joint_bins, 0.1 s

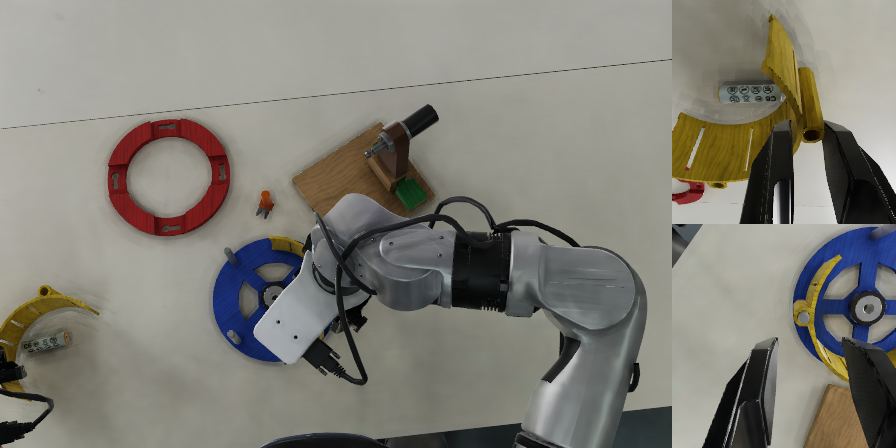R joints -102 -42 84 -14 30 29 70, 214 1 101, -19 18 -96, 68 73 0, 33. L joints 49 101 44 0 69 -62 -9, 190 345 61, 24 4 -97, -15 99 1, 15. Camera 87 -5 919, 26 -2 -97, -6 -100 0

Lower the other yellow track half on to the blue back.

128 128 128 128 128 128 128 106 127 129 130 129 127 124 127 0
